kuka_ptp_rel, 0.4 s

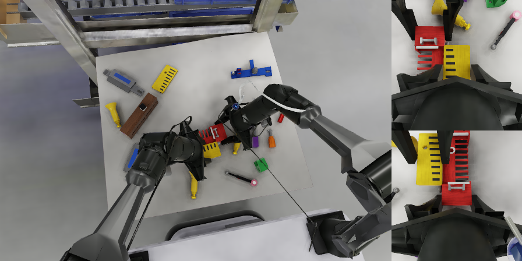R joints 20 115 -80 39 57 85, 342 -39 22, -6 54 -84, 100 10 -1, 50. L joints -31 102 -70 -29 50 -110, 289 31 49, 3 -46 -89, -99 -10 2, 43. Camera 161 84 750, 27 -6 -96, -19 -98 1

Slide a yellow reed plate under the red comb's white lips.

R: PTP_REL {A1 0.03, A2 -0.02, A3 0.04, A4 -0.02, A5 0.18, A6 -0.04}
R: GRIP(7.5)
L: PTP_REL {A1 0.64, A2 0.80, A3 -0.48, A4 0.00, A5 0.09, A6 1.21}
L: GRIP(0.0)
